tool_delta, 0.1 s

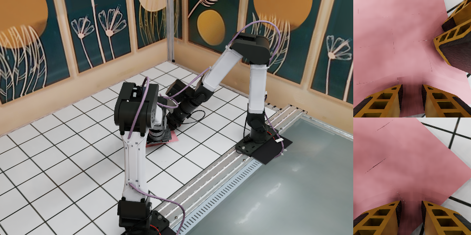R -44 838 1100, -56 79 24, 38 -1 92, 26. L -81 837 1013, -5 80 60, 99 -6 15, 26. Camera 853, 0 59 81, 100 1 0

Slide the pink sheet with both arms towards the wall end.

R502503538502489497499 L492449527509491499499
